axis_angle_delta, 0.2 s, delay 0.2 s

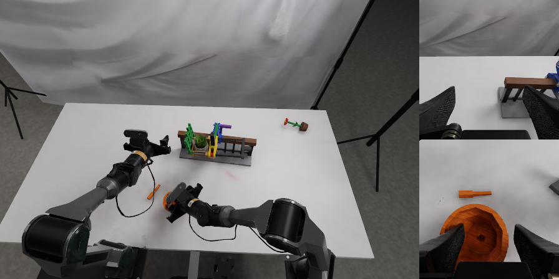R 218 156 66, 48 59 -65, 81 -59 5, 65. L 385 242 208, 90 -14 -41, -10 -99 11, 88. Camera -98 10 910, 57 4 -82, 6 -100 0

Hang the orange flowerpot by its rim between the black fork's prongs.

right position: 0.3 0.5 2.3; rotation: 0.97 -0.13 -0.18 2.8; gripper: 6.4
left position: 0.0 0.0 0.0; rotation: 0.43 -0.72 -0.55 0.1; gripper: 8.8
